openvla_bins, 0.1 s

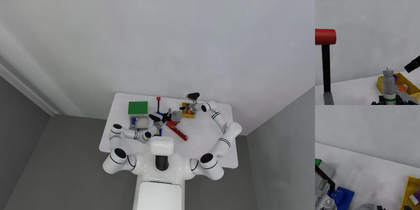R 215 24 1364, -33 5 94, 93 -16 33, 41. L 95 77 1360, 53 -44 73, 85 34 -41, 21. Camera 1379, 0 -51 -86

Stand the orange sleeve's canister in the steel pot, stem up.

121 127 122 128 122 126 163 128 128 128 128 128 128 36
